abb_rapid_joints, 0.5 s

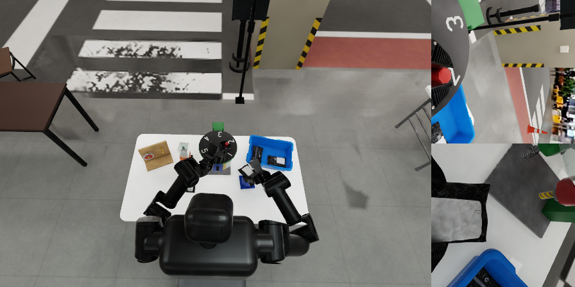R joints -9 -41 17 -116 -25 67 22, 460 -232 121, 45 35 -82, 60 -80 0, 66. L joints -29 10 -33 -118 36 60 20, 547 -80 348, 78 -53 -34, -56 -83 1, 18. Camera -106 -16 1473, 51 0 -86, 2 -100 1
T_ROB_R: MoveAbsJ [-9.3,-41.1,16.6,-115.7,-24.9,67.3,21.9], vmax, fine, tool0;
T_ROB_R: g_MoveTo 66.3;
T_ROB_L: MoveAbsJ [-28.7,10.2,-33.0,-118.4,36.5,60.4,19.8], vmax, fine, tool0;
T_ROB_L: g_MoveTo 18.2;

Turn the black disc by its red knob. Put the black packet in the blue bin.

T_ROB_R: g_MoveTo 55.5;
T_ROB_L: MoveAbsJ [-32.4,7.0,-33.9,-110.6,38.9,56.7,31.4], vmax, fine, tool0;
T_ROB_L: g_MoveTo 13.4;
